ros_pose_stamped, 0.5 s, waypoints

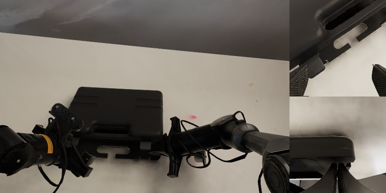R 305 -34 44, -2 74 -67, -100 -2 2, 0. L 248 144 142, 42 -25 -87, -53 -85 -1, 76. Camera 13 -43 736, 56 7 -82, 12 -99 0
right_pose: {position: {x: 0.3046, y: -0.0344, z: 0.0442}, orientation: {x: -0.649, y: 0.644, z: 0.294, w: 0.279}}
right_gripper: {position: 0.0000}
left_pose: {position: {x: 0.2481, y: 0.1445, z: 0.1415}, orientation: {x: 0.931, y: -0.267, z: 0.242, w: 0.062}}
left_gripper: {position: 0.0760}

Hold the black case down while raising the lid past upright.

right_pose: {position: {x: 0.3077, y: -0.0428, z: 0.0236}, orientation: {x: -0.652, y: 0.651, z: 0.280, w: 0.271}}
left_pose: {position: {x: 0.2446, y: 0.1277, z: 0.1447}, orientation: {x: 0.830, y: -0.445, z: 0.336, w: 0.028}}
